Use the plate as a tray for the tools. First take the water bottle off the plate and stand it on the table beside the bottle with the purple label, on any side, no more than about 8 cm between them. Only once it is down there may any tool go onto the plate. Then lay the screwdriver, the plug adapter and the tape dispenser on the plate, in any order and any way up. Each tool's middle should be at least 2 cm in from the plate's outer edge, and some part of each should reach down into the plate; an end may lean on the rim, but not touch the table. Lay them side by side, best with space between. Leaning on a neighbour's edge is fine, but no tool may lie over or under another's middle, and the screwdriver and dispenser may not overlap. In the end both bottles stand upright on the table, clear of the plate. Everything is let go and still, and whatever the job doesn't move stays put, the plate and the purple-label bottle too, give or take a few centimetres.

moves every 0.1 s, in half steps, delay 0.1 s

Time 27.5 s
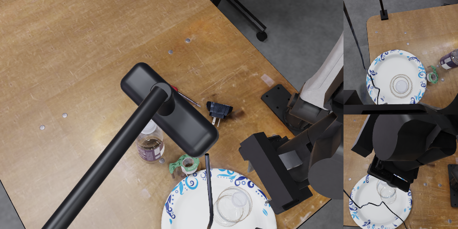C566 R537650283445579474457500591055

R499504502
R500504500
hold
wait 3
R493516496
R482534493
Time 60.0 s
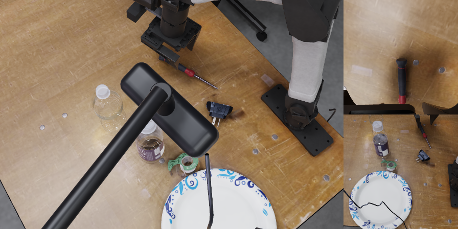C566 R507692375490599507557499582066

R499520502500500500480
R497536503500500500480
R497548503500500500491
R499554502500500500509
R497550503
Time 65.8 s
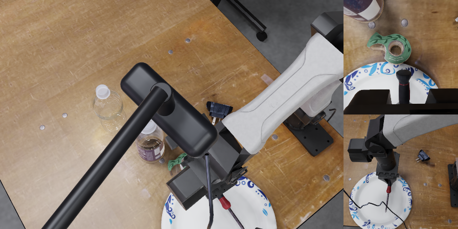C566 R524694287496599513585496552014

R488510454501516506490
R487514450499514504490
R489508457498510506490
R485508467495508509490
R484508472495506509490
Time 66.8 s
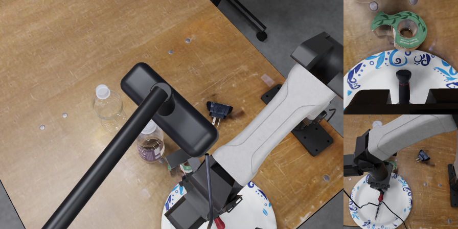C566 R522700280497599515589496546014

R497516485
R497512487
R499506489
R499502492
R499502492
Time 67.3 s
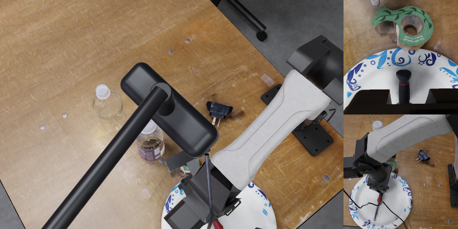C566 R522703279497599515589496546014

R499502492
R501502493
R501502493
hold
hold
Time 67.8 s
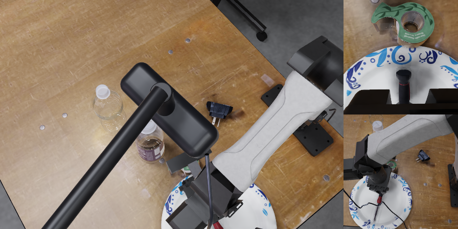C566 R522703278496599514589497545014

hold
hold
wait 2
R500498500500500500540
R500498500500500500540
R500496500500500500540
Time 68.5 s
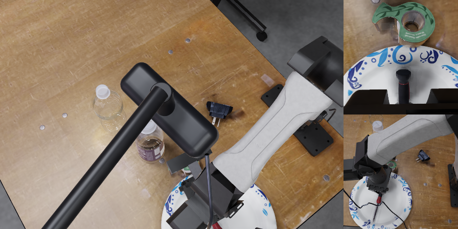C566 R521703277495599514589498545039

R500496500500500500529
R501474498500500500509
R503452497500500500506
R503432500501492506500
R499416502500486513500
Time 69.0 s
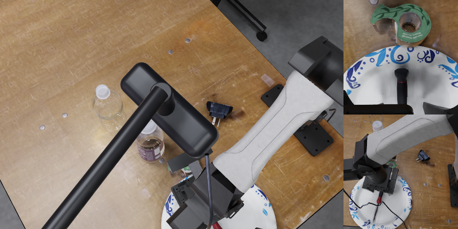C566 R522700277496599516589497545068

R499422520502474520500
R498434537505466525500
R495456553508458528500
R498478566511456527500
R492488566510454529500
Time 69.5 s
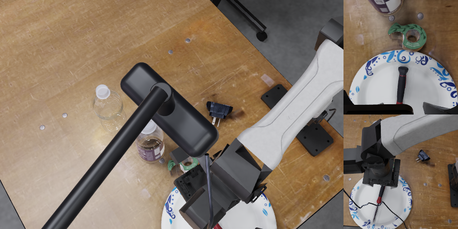C566 R523690284479597515580508560068

R485490560506452531500
R477486556502452533500
R473484555501452534500
R472482552499450536500
R474484551499450536500
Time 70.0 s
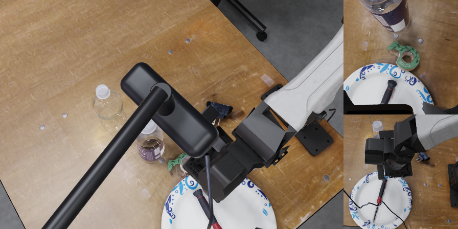C566 R524689296461592508559518579068

R475484549499450536500
R478484546499450533500
R481486526499460523500
R482486519496460520500
R485490516496462517500
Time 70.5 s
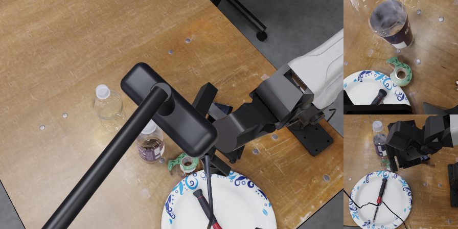C566 R521688306445584497536527589068

R489492522496464517500
R493492515497468516500
R489496504497470513500
R487500500497472513500
R485504503495474512500
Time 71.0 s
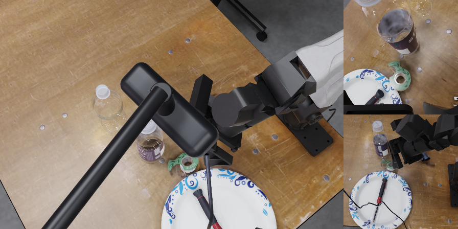C566 R520688310441580488522530593068

R485504503497474513500
R482502503496476515500
R486496499496478515500
R490494497497484510500
R491490495498488509500
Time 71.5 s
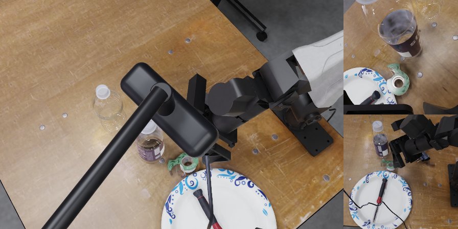C566 R518690312439577481512532594068

R493490496498490506500
R494492498498494506500
R496494499499494504500
R496494499
hold
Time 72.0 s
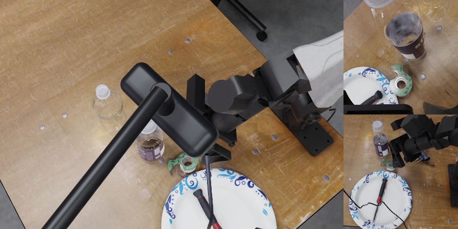C566 R518689311438575478507533594068

hold
hold
hold
R487514494
R474528491
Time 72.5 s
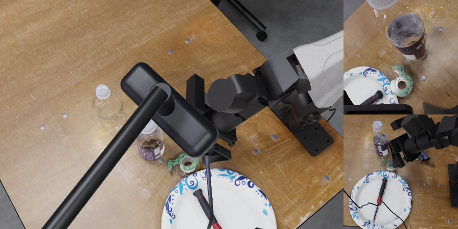C566 R517689311438575477505533594068

R466542488
R468544489504502498500
R469534487
R475518490
R478516492
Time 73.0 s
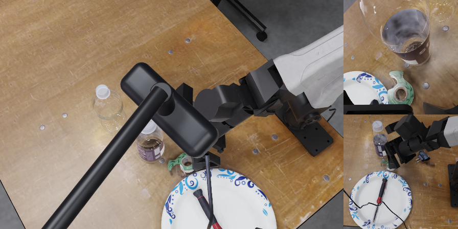C566 R512696310439576478506532594068

R482516493
R485520493
R488524493
R489522494
R489522494
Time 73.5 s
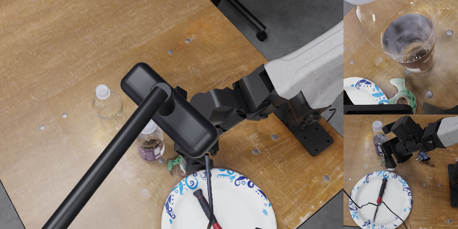C566 R509698309438575478506533594068

R491520495
R495516496
R498512496
R501510498
R504512498
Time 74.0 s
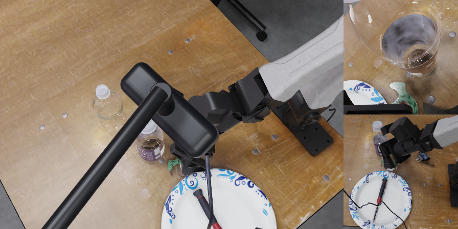C566 R507699308437574478505533594068

R504512498
R504512498
R506512499
R503508500
R502504501
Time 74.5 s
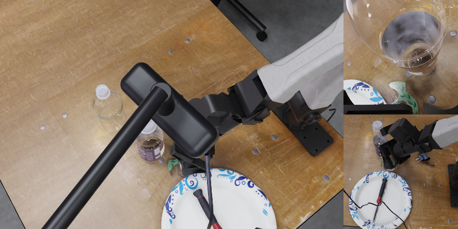C566 R507700308438575478506532595068

hold
hold
hold
R501500498498500499467
R500500500500500500467
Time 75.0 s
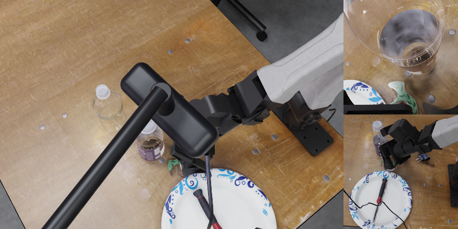C566 R507700308438575479507532595055

R500498500500498500481
R502500501500498500488
R500472503500498500488
R501444506500498500488
R507428501504482501490
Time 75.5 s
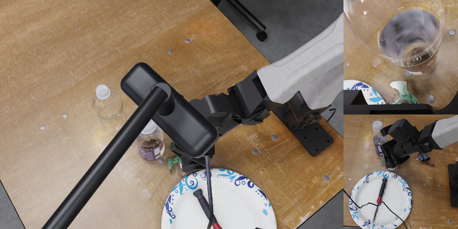C566 R508700309439576479507531595048

R506420492508466506490
R520440482511452509490
R535466477513444506490
R545484470515440504490
R545488462514438509490
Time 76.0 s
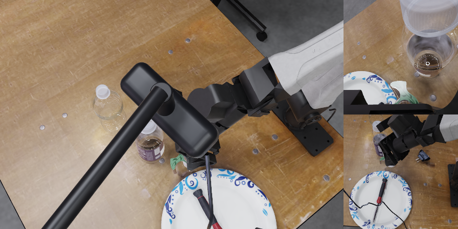C566 R510691306442575470485526595048

R541484456513438513490
R540484458510438516490
R540490461509440515490
R543496463509440515490
R546498463509440515490
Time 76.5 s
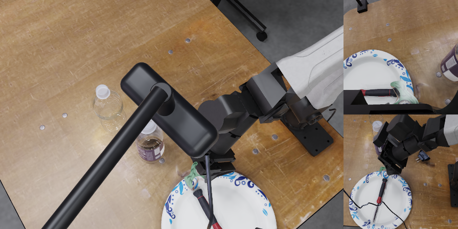C566 R516689298449574456453519586048

R546496463506438515490
R545494462503438518490
R545494462502438517490
R546496460500438518490
R541492459498438519490
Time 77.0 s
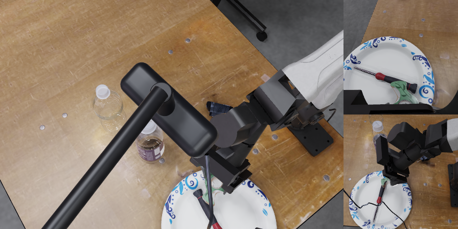C566 R525691291463572441423511562048

R541496459496440520490
R540496458494440521490
R535508461491438521490
R526514465489440520490
R514512473490456515490
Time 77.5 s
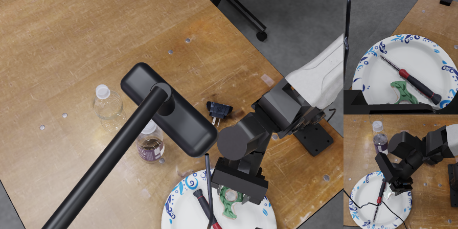C566 R533693285480569430405506532048

R508514478493470512490
R502512481491482511490
R500514484492488509490
R500514487494490508490
R497508485494492508490
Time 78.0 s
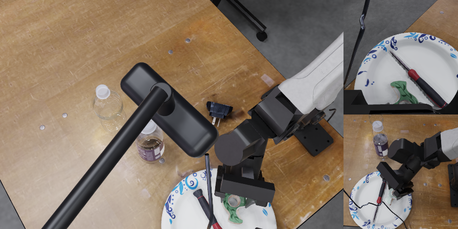C566 R535699283486568428403504523048

R496506483494492508490
R496506486494494508490
R497508487495494506490
R498504490495494506490
R498498490496494505490
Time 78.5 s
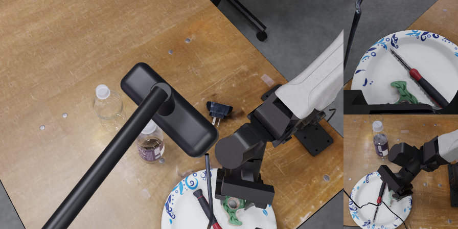C566 R534701282486567427402503521048

R498496493496496505490
R499496494497496503490
R499496494497496503490
R499496494497496503490
R499496494497496503490
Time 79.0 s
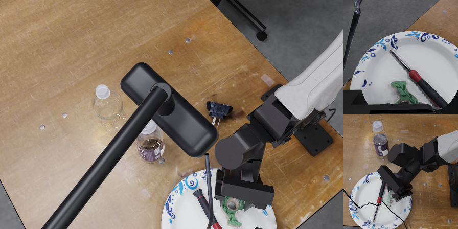C566 R534701282486566427402502521048

R501496496
R501498496
hold
hold
hold
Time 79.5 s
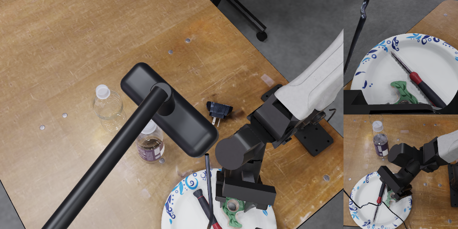C566 R534701281486565426402501519048

hold
R502500501500500500526
R502500501500500500526
R502500501500500500521
hold
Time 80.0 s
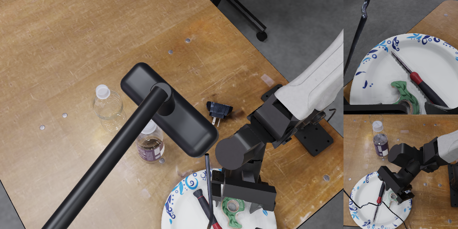C566 R534701281486565426402502519075

R501480511
R504460524
R505442541507500498500
R502434554515502497500
R500444570526502493500
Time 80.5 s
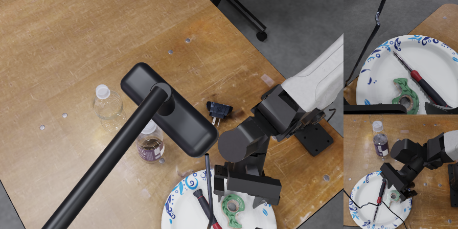C566 R534694284486566426402500519074

R504464586536502488500
R509490603544502484500
R510502611547502484500
R510508614550502484500
R507508614548502485500
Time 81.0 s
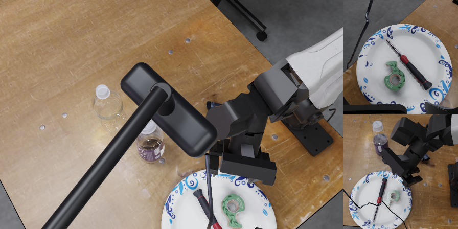C566 R532688297487577438402500520074

R504502612547500487500
R501498612546500488500
R500496611547500490500
R500494611547498490500
R498492610547498490500
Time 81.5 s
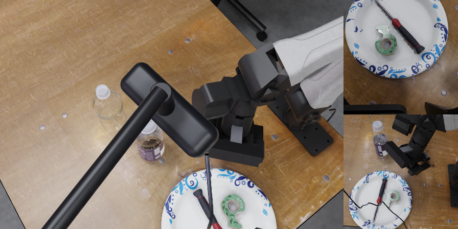C566 R531689317493592462402502522074

R497492611544500490500
R498490581535498492500
R498490576532498493500
R497488567529498496500
R494488570529502496500
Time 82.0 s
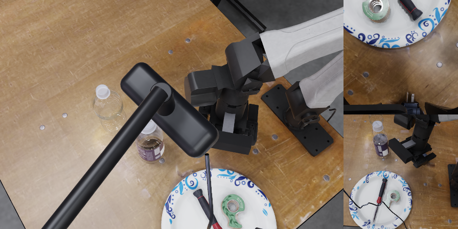C566 R530690331498598480402503521074

R494488557524502496500
R493492549521500497500
R494496542520500498500
R494498539517502498500
R495500535517502498500
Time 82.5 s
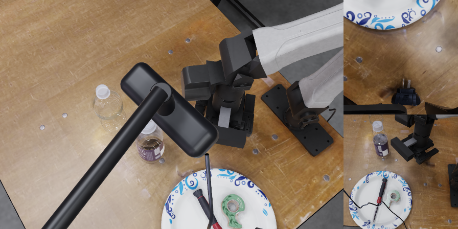C566 R530690338500599490402503521074

R495502535515504497500
R495504532514502499500
R495506532514504499500
R494504529513504500500
R498504524511504499500
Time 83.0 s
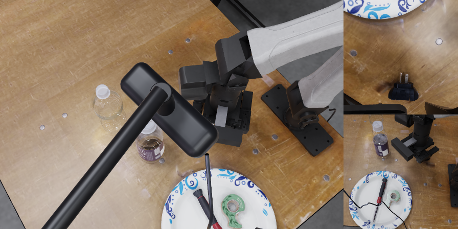C566 R529691341502600496402502521074

R499500520508502499500
R502500517507502498500
R503500515506502499500
R503500515506504499500
R503498515506504499500
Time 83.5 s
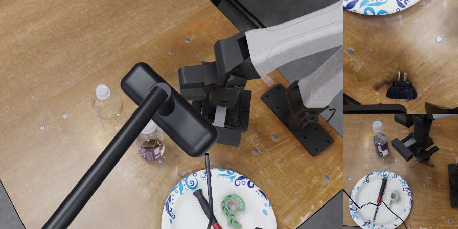C566 R529692342501600498402502521074

R501498511
R502498507
hold
hold
hold
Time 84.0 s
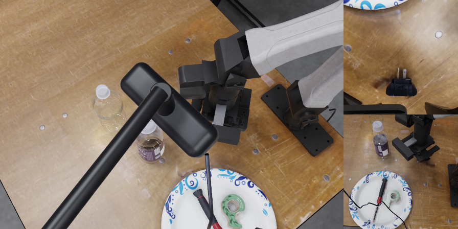C566 R529691344501600500402501522074

hold
R501520498498504499500
R504536498498508499500
R504546498500510500500
R498542496499510502500
R488534495499508504500
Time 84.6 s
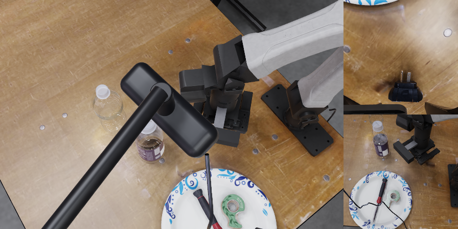C566 R531697344505600500403504525074

R485528496499504507500
R487524497498504506500
R490522497
R490520497
R491522495
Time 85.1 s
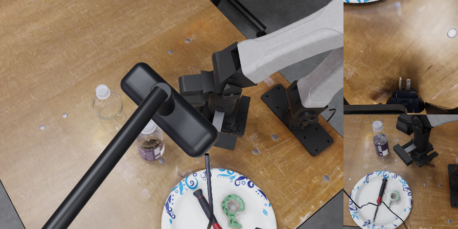C566 R530701344503600500403503526074

R494518495
R493512496
R493506496
R495504496
R495504496
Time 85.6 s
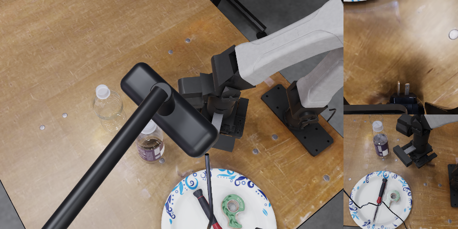C566 R530703344502600500403502526074

R498504496
R498504496
R500502497
hold
hold
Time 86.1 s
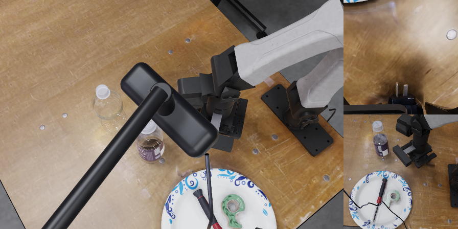C566 R529704344502600500404501527074

hold
R501500498500500500473
R501500498500500500473
R501500498500500500484
R500498500500498500485
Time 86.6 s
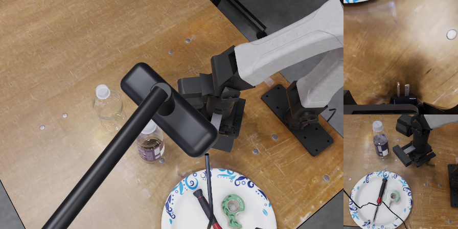C566 R530704344502600500404502527063

R497476485500498500485
R494452469500500500485
R489436450500510500490
R482428434500520503490
R483448424500530503490
R492470418501538498490
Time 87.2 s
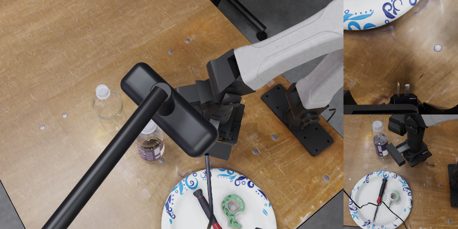C566 R526696336500600500405500530063

R496494417502542494490
R493502417501544496490
R487502415500544500490
R480498411500544503490
R474494406499544504490
